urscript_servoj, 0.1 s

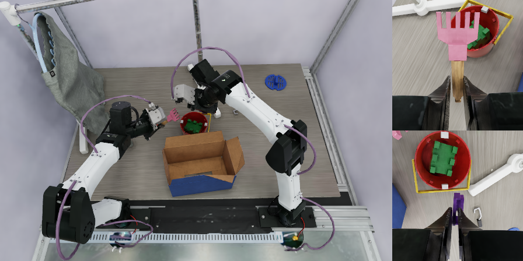R joints 41 115 118 -65 -5 -45, 361 -6 196, 30 36 -88, 95 -11 28, 7. L joints -10 67 41 -5 38 39, 318 160 165, 55 -72 -41, -83 -48 -28, 14. Camera -175 17 950, 51 1 -86, -1 -100 -2
servoj([0.7183, 2.0156, 2.0550, -1.1282, -0.0848, -0.7817]) # right
rq_move(234) # right
servoj([-0.1672, 1.1716, 0.7110, -0.0900, 0.6618, 0.6835]) # left
rq_move(213) # left

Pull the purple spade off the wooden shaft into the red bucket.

servoj([0.6830, 2.1240, 2.1424, -1.0987, -0.1766, -0.6548]) # right
rq_move(255) # right
servoj([-0.1679, 1.1554, 0.6845, -0.0499, 0.6766, 0.6915]) # left
rq_move(255) # left
